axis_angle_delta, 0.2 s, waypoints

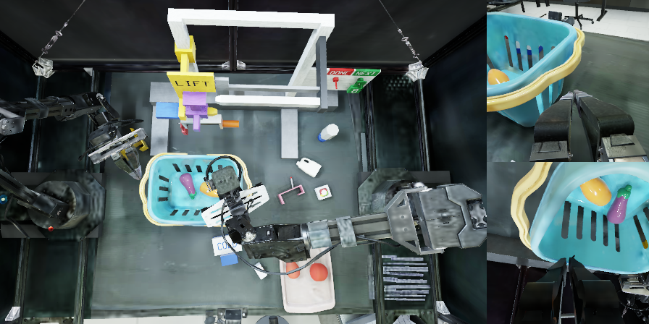R 44 15 170, 57 25 -78, -40 92 0, 0. L 84 259 103, -86 -46 -22, -48 88 0, 0. Camera 1 -1 899, 14 -3 -99, 0 -100 3

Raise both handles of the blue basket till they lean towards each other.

right position: -0.8 -1.0 0.8; rotation: 0.71 -0.64 0.28 2.2
left position: -0.1 0.0 0.0; rotation: -0.33 -0.69 0.64 0.1
